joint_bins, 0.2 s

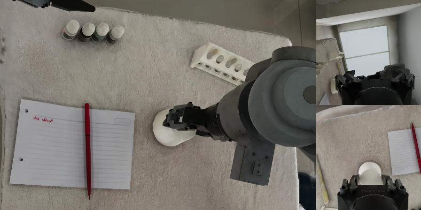R joints 23 27 -78 112 -20 34 -70, 376 -285 55, 0 -1 -100, 11 99 -1, 57. L joints -15 -64 104 -62 -144 31 71, 507 -82 197, -7 -99 9, -14 10 99, 92. Camera 281 24 700, 18 -37 -91, 9 -92 39

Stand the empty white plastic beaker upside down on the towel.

136 129 116 128 126 126 136 205 128 128 128 128 128 128 128 230
